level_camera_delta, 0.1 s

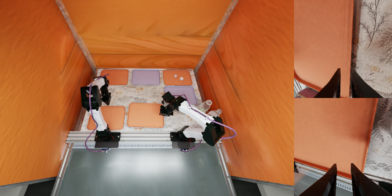R 131 833 333, -36 93 0, 93 36 -1, 22. L -336 890 455, 1 93 -36, -1 36 93, 14. Camera 944, 1 86 50, 100 -2 0

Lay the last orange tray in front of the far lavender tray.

R500500500500500500499 L500500500500500500499
